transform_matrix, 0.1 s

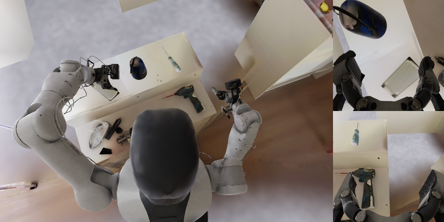R 454 -344 270, 93 25 -27, 26 -97 -2, 120. L 522 214 292, 24 -59 -77, -94 6 -33, 106. Camera 43 -19 1200, 29 -2 -96, -8 -100 -1
right matrix: 0.269 0.257 0.928 0.454 0.055 -0.966 0.251 -0.344 0.962 -0.017 -0.274 0.270; gripper: 0.120
left matrix: -0.239 -0.941 0.239 0.522 -0.806 0.055 -0.589 0.214 0.541 -0.333 -0.772 0.292; gripper: 0.106

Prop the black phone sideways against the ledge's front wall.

left matrix: -0.314 -0.933 0.178 0.523 -0.838 0.184 -0.514 0.226 0.446 -0.310 -0.839 0.287; gripper: 0.105
